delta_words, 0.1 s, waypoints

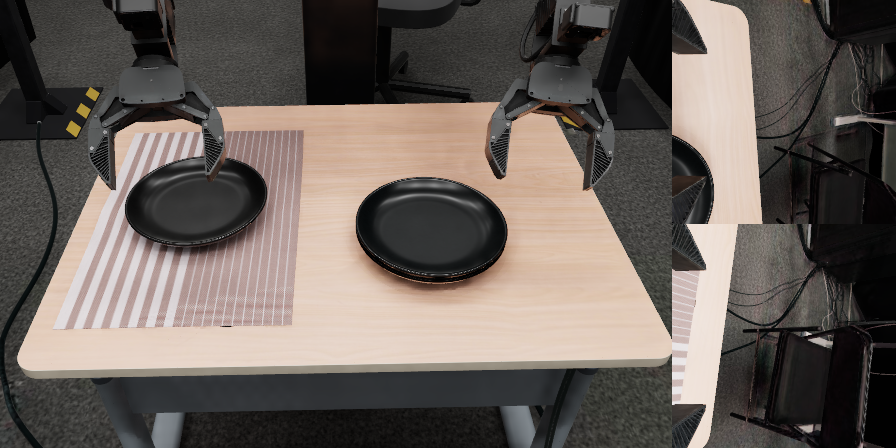R -213 455 567, 12 56 -82, -99 -2 -15, 108. L 250 478 599, -15 66 -74, -99 -8 13, 102. Camera 615, -1 66 75, 100 1 0

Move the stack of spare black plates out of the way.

L right 2 down 8 away 12 tipaway 10 ccw 1 tipleft 7 close 25
